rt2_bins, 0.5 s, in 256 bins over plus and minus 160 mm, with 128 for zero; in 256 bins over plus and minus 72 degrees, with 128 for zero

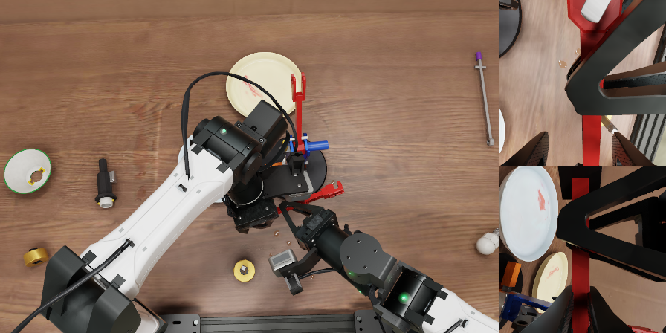R 207 -18 187, 70 65 -31, 19 25 95, 10. L 200 26 177, -19 -25 -95, -95 -21 24, 42. Camera 36 40 917, 32 1 -95, -2 -100 -1

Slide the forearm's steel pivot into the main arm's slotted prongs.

0 128 128 128 128 128 128 255 128 128 129 128 128 128 141
